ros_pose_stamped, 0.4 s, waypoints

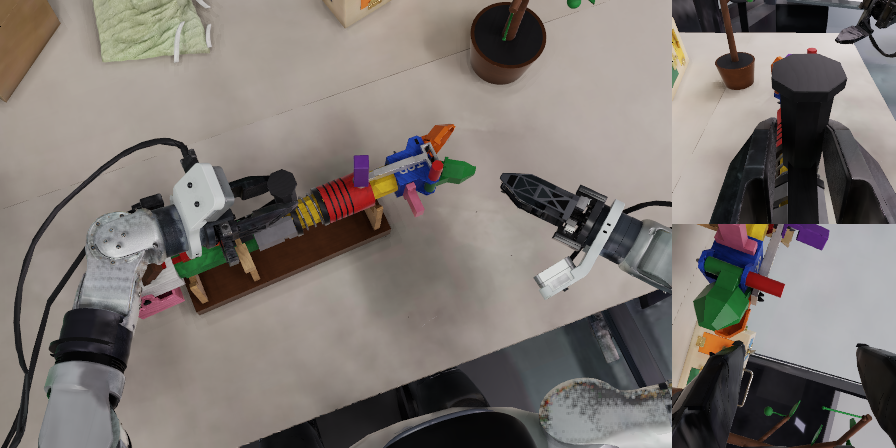R 263 -200 201, 76 64 -10, -13 30 94, 62. L 327 33 207, 7 -97 -21, -100 -7 0, 22. Camera 66 65 940, 28 -10 -96, -33 -94 0
right_pose: {position: {x: 0.2632, y: -0.1996, z: 0.2006}, orientation: {x: 0.201, y: 0.714, z: 0.556, w: 0.375}}
right_gripper: {position: 0.0622}
left_pose: {position: {x: 0.3270, y: 0.0325, z: 0.2074}, orientation: {x: 0.571, y: -0.530, z: 0.458, w: 0.429}}
left_gripper: {position: 0.0218}

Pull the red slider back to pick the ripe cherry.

right_pose: {position: {x: 0.2629, y: -0.2007, z: 0.2002}, orientation: {x: 0.201, y: 0.714, z: 0.556, w: 0.375}}
right_gripper: {position: 0.0616}
left_pose: {position: {x: 0.3296, y: 0.0367, z: 0.2053}, orientation: {x: 0.579, y: -0.524, z: 0.455, w: 0.428}}
left_gripper: {position: 0.0000}
